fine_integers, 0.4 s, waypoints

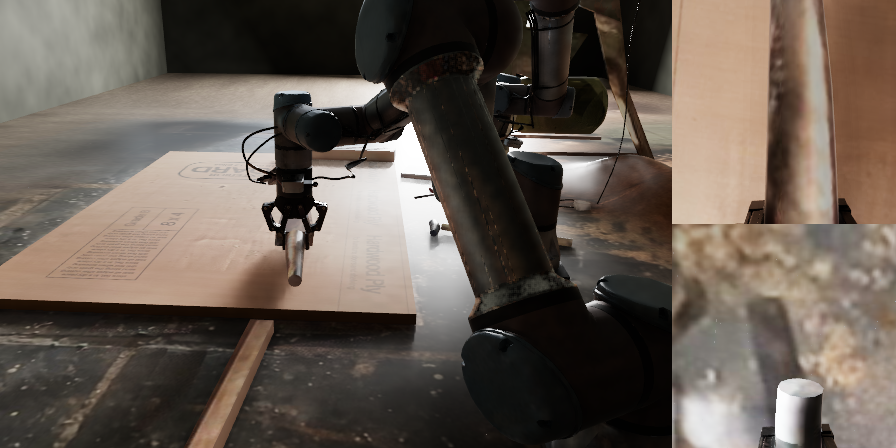R 65 -709 72, 20 1 -98, -12 99 -2, 28. L 493 -242 69, 0 1 -100, 99 14 0, 44. Camera 276 890 536, 11 -93 -34, -99 -12 1
6545,-70905,7180,-1761,29372,-76,2797,49330,-24242,6908,-20591,-23642,-22,4425

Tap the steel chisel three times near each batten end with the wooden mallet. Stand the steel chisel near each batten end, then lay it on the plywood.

18455,-62989,19111,-9491,29116,-2064,39,49241,-19347,18395,-20466,-23861,-62,361
